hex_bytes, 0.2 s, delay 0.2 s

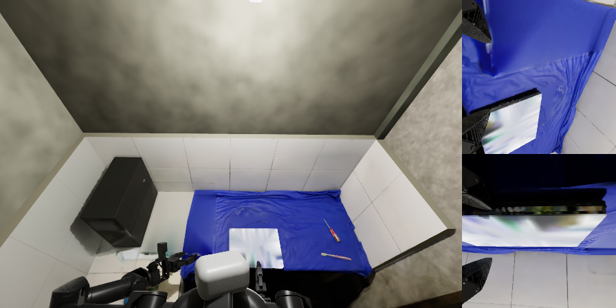R 169 1306 337, 0 27 96, 0 -96 27, 70. L -218 1217 377, 58 58 58, 80 -53 -28, 92. Camera 1367, 1 72 70, 100 -1 0

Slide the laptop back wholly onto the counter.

80182E8A78008008003D4800800800800800800000
